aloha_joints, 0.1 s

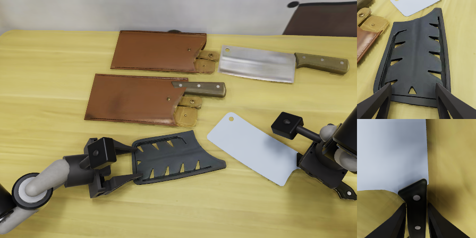R joints -37 44 -57 -109 16 85 -32, 380 -195 14, -6 -9 -99, 80 -60 0, 25. L joints -11 75 -46 -106 29 -18 -34, 365 173 19, 29 -80 -52, -95 -32 -3, 52. Camera 252 55 552, 38 6 -92, 7 -100 -3
[-0.196, 1.305, -0.799, -1.849, 0.507, -0.309, -0.591, 0.57, -0.653, 0.773, -0.987, -1.900, 0.280, 1.476, -0.562, 0.28]

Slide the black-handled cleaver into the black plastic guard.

[-0.186, 1.294, -0.805, -1.832, 0.500, -0.282, -0.592, 0.57, -0.654, 0.762, -0.987, -1.895, 0.279, 1.481, -0.561, 0.00]
